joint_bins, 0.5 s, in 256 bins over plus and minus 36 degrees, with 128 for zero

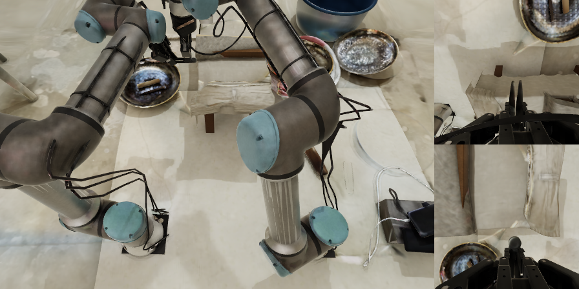R joints 118 -63 49 -77 -89 -63, 532 141 370, 0 2 -100, -100 -2 0, 17. L joints 78 -87 88 -98 -119 75, 528 195 362, 0 -50 -87, 100 2 -1, 20. Camera -175 19 986, 50 2 -87, 2 -100 -1

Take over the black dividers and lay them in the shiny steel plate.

128 128 128 127 127 128 138 128 128 129 128 128 128 1
